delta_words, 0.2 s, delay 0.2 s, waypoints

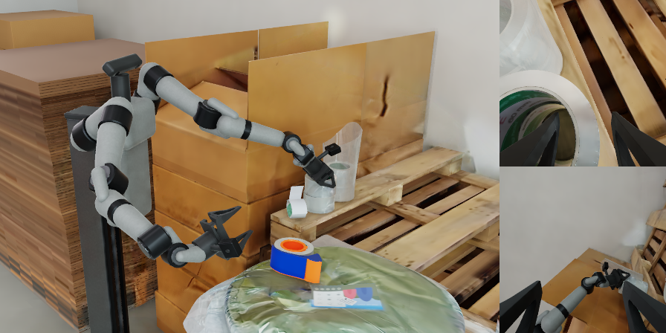R -18 626 1320, 77 -33 55, 40 92 -1, 68. L 280 761 1924, 61 72 32, 38 9 -92, 45. Camera 874, 0 34 94, 100 0 0

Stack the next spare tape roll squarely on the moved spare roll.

R up 1 away 1 tipaway 0 open 1 L up 35 away 4 tipaway 0 open 1
